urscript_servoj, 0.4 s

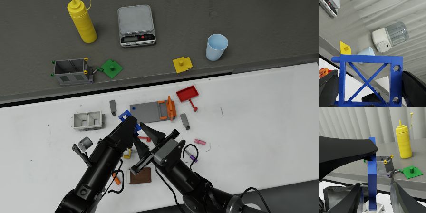R joints 56 91 -45 28 -46 -6, 319 38 257, 81 59 0, 57 -78 -26, 29. L joints -37 75 -38 -3 -29 -62, 336 64 274, 83 -55 -9, -18 -41 89, 66. Camera 161 1 794, 38 -5 -92, -14 -99 0
servoj([0.9687, 1.5904, -0.7825, 0.4877, -0.8020, -0.1092]) # right
rq_move(181) # right
servoj([-0.6457, 1.3056, -0.6642, -0.0571, -0.5050, -1.0867]) # left
rq_move(85) # left

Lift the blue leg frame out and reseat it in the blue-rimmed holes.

servoj([0.9655, 1.6048, -0.8060, 0.4830, -0.7877, -0.1091]) # right
rq_move(182) # right
servoj([-0.6457, 1.3056, -0.6642, -0.0571, -0.5050, -1.0879]) # left
rq_move(188) # left
